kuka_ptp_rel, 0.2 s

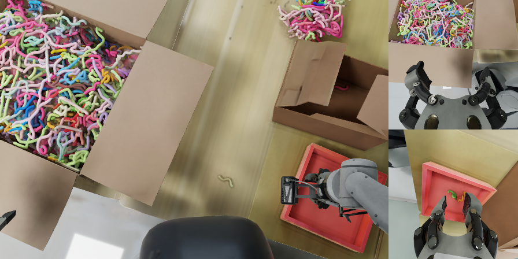R joints 38 -3 -55 -125 -36 -39 54, 270 -321 118, 4 13 -99, 100 -9 3, 39. L joints 122 -65 -164 -129 -3 -40 -82, 247 455 331, 75 -29 -60, -35 -94 2, 121. Camera 186 4 1259, 22 -1 -98, -2 -100 0

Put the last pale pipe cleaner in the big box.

R: PTP_REL {A1 -1.12, A2 -2.00, A3 0.65, A4 0.37, A5 0.50, A6 2.67, A7 -0.02}
R: GRIP(39.9)
